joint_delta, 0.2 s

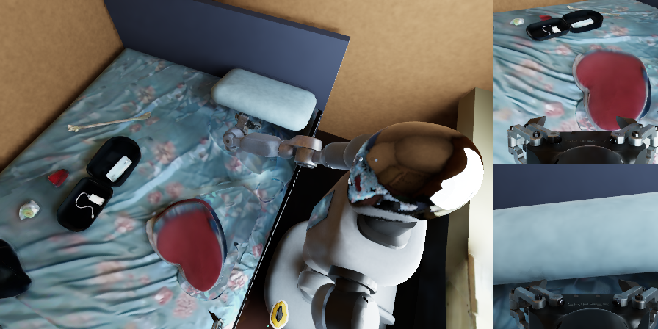R joints -23 72 12 37 59 22 74, 545 -602 67, 5 -87 -48, -99 2 -13, 103. L joints 100 -61 -75 -121 -15 36 57, 337 369 240, 68 -37 -64, -48 -88 0, 103. Camera 182 307 1266, 20 -45 -87, -92 -40 0

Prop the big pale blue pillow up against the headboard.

R491475487571475475548499
